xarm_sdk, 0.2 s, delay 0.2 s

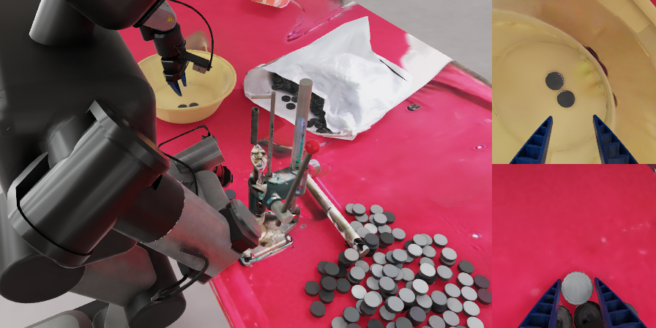R 271 173 16, 31 44 -84, 87 -48 7, 38. L 316 537 115, 17 5 -98, -63 -76 -15, 44. Camera 5 -554 863, 32 63 -70, 89 -45 0
right.set_servo_cartesian([271.2, 172.6, 16.1, 175.2, -32.5, 63.6])
right.set_gripper_position(320)
left.set_servo_cartesian([315.9, 536.5, 114.7, -171.5, -5.5, -40.5])
left.set_gripper_position(369)

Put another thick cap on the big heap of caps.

right.set_servo_cartesian([271.4, 173.0, 21.6, 175.2, -32.7, 64.0])
right.set_gripper_position(180)
left.set_servo_cartesian([309.7, 483.4, 149.6, -174.0, -6.7, -40.4])
left.set_gripper_position(373)
